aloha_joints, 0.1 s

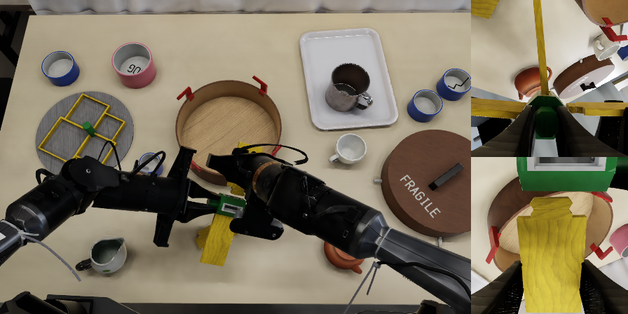R joints 55 87 -62 -24 40 -98, 259 -17 187, 49 27 -83, 9 93 35, 43. L joints -25 80 -38 -69 46 -38, 200 44 167, 9 -76 -64, 85 -27 44, 18. Camera 8 -16 849, 37 3 -93, 3 -100 -1
[-0.435, 1.398, -0.656, -1.201, 0.798, -0.659, 0.18, 0.958, 1.515, -1.084, -0.418, 0.694, -1.719, 0.43]

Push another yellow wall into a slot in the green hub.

[-0.435, 1.398, -0.656, -1.201, 0.798, -0.659, 0.01, 0.965, 1.498, -1.086, -0.418, 0.689, -1.706, 0.33]
